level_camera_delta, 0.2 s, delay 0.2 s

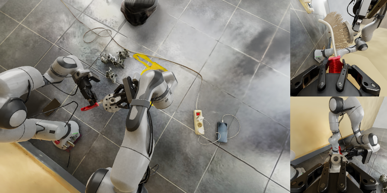R -180 786 154, -89 39 -23, -25 0 97, 32. L -311 891 155, 50 -2 -86, -13 -99 -6, 52. Camera 1240, -1 97 22, 100 1 0

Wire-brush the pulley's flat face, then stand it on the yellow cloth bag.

R500500500500500500468 L496520500499499500460
